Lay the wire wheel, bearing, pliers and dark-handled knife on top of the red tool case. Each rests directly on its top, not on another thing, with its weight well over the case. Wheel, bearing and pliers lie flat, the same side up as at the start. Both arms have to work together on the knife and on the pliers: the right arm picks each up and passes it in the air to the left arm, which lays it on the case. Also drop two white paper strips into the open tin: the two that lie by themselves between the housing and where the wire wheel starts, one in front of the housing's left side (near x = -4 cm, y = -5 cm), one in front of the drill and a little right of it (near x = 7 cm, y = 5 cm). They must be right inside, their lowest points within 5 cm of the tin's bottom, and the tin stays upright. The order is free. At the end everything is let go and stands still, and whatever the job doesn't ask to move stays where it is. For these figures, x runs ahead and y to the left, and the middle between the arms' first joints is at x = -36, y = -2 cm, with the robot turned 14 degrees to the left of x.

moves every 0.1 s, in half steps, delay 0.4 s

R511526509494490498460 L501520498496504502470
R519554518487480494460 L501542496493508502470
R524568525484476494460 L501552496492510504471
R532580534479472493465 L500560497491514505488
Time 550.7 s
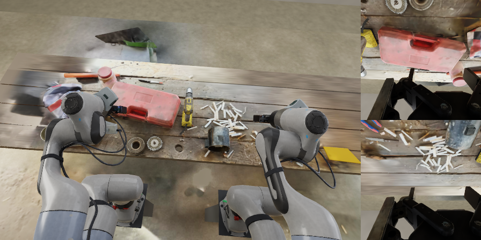C564 R603703350503587549400501506088e580662201 L424709363506589545400504506088e428662215

R535584542478470492479 L500564500492516506500
R535576542479472491490 L499558502493516505500
R537576543479470491500 L500560500492516506500
R538574545479470488500 L502562501492516506500
R538566542481472489500 L502556501492516506500
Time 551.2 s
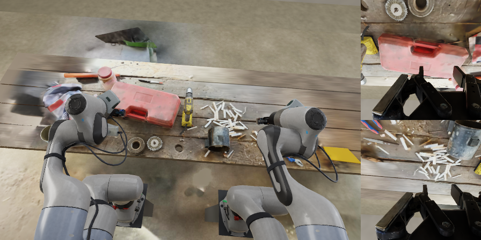C564 R606716352499592540400503491039e584656209 L425718362507592539401503510058e428660217

R540570543481470489500 L502560501492518506500
R544572544479468488500 L502562501492518506500
R542568543481472489500 L502558501493516505500
R544572544481470489500 L502560501493516505500
R545576545479470488500 L502562501492518506500
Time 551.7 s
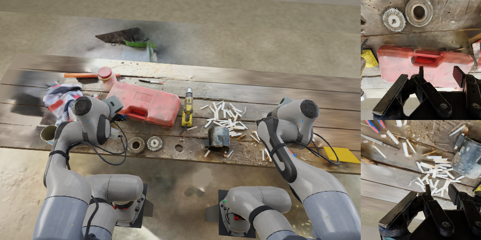C564 R610730356497596529403504474038e589646222 L425728361507594533401501516058e427657220

R542572543481470489500 L502558501492518506500
R548574542481470489500 L503560500492518506500
R551578542482466490500 L502562501491518505500
R551572539485468493500 L502558501492516506500
R553574539488466495500 L502560501491516505500
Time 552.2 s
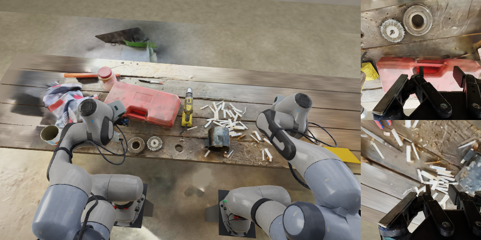C564 R616744361496599516410504456038e593639241 L425740360507596528403500523058e425653225

R555576538490466500500 L502562501491518505500
R552570535492468501500 L502560501491518505500
R558572533496466502500 L502564501492518506500
R563572531499464504500 L501568498492518506500
R558564527501468506500 L501562498492516506500
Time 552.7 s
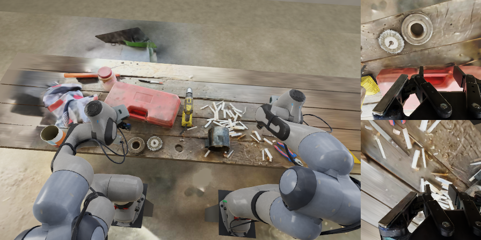C564 R624758365497600506422502438038e594637261 L426750359506598521405499531058e424648233

R566564524502466507500 L501566498491518505500
R570564522504464508500 L501568498491518505500
R564554520504470508500 L502560501492518504500
R574556514505470509500 L501566498491518505500
R576556511507466514500 L501572498489520507500
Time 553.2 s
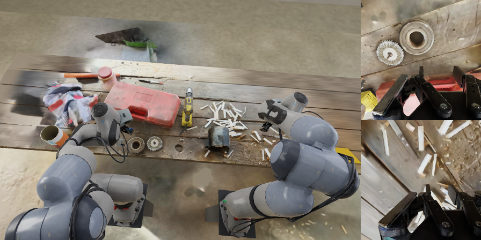C564 R633771368491600504437497422038e593638279 L426762358505599515407499538058e424642244

R559544510507472514500 L500558500491516505500
R559544510507472516500 L500562500491516505500
R552542512507472516500 L499558502491516505500
R548540514509472518500 L498554506491516505500
R535530514507482514500 L496540507493514505500
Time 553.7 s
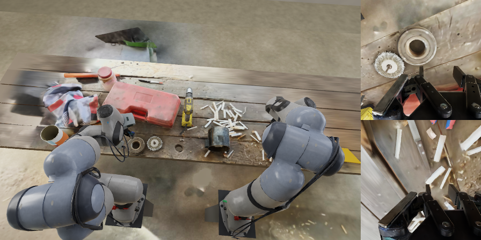C564 R645781368484598506455498411038e593644295 L427773357503600509411499545058e424638258

R531526513505484512500 L497534510495512503500
R524522515505486512500 L498530509496512502500
R521518515507486511500 L498526509497512503500
R521516515507488511500 L499524507497510503500
R521516512505490509500 L499522507497508503500
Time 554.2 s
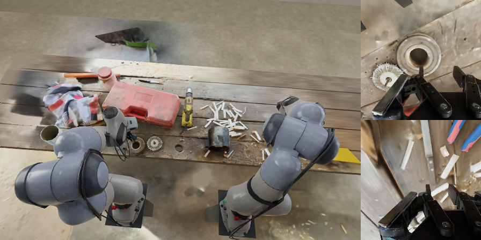C564 R653788368475597506468498405038e599649304 L427783356502600503414500550058e425636271

R518514513505490509500 L499520507497508503500
R518514513505490509500 L499518507499510502500
R517514514505492509500 L499518507499510502500
R515512513505494507500 L499514507499508502500
R510508513505496507500 L499510507499506502500
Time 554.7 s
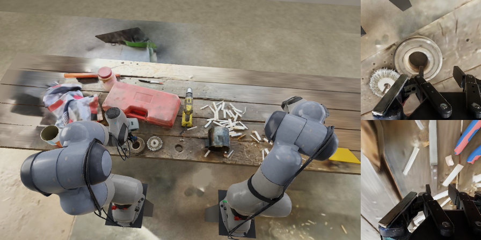C564 R657791368471595506476498403038e602653308 L427787356500600501415500553058e426636278

R504504511503498505500 L499506507
R500500513503498505500 L499502507
R500498513503498505500 L501502508
R501498511505498504500 L502500507
R502500510 L501502506
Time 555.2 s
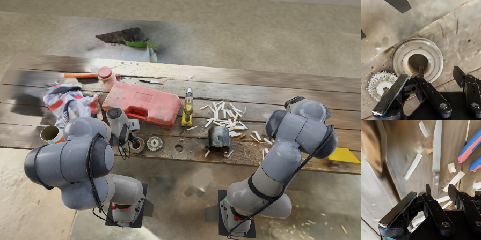C564 R659793368468595505479498402038e604655310 L427789356500600500416500554058e427636281

R502502504
hold
hold
hold
hold
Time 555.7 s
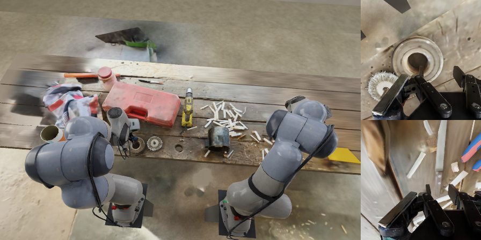C564 R659792369467594507480500402038e605656311 L427789356500600500417500556058e427636282

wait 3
R500514497 L500518497
R499526494500498500500 L500532497
R499534494500496500500 L501544496
R502530494 L501540493
R504530495 L502540491
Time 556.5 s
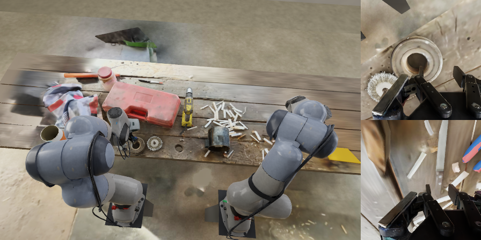C564 R659793370466594507480500402038e606656311 L427790357499600500417499556058e427636284

R507524498500498497500 L502532494
R507522501e518506500 L503528497
R507520501e518506497 L504524498
R508520499501498496500 L503522500
R511518493498496496500 L503522500
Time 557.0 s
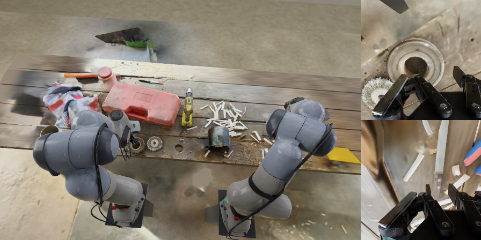C564 R658798368465593506483499402038e607658313 L426797356499600501418499557058e429638292

R511518493497494495500 L503522500
R509514495497496495500 L504518498
R509512495498496493500e511502496 L507512498
R509508495498496493500e511500493 L508508499
R511506493497496495500 L510504498
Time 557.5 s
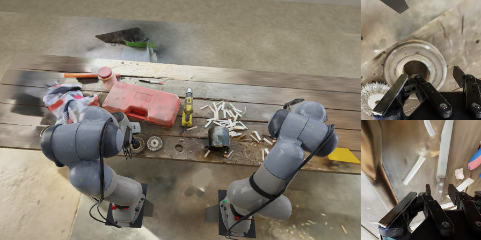C564 R658800369464593507483500402038e609659313 L426800356499600501418499557058e431639297

R510502491497498495500 L510502498
R510500491497498495500 L510502498
R508500494 L507500498
R501498496 L504500498
R500498497
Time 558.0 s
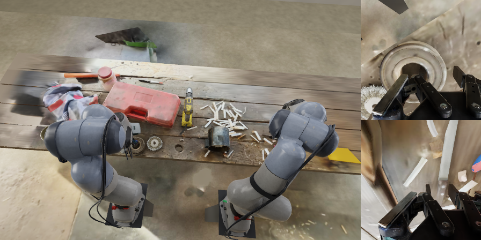C564 R658802369464593507484501401038e610660313 L426801356499600500418499557058e432639300

R497498497
R497496497
R497496497
R497496497
R497496497
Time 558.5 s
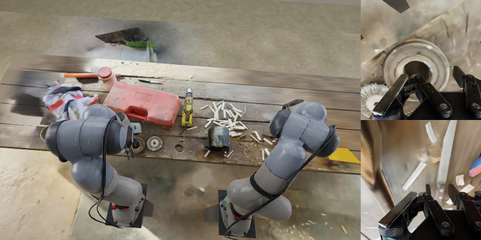C564 R659802368466594505485500401038e611660313 L427801356499600500417499556058e432639300

R497496497
R497496497
R497496497
R497496497
R497496497
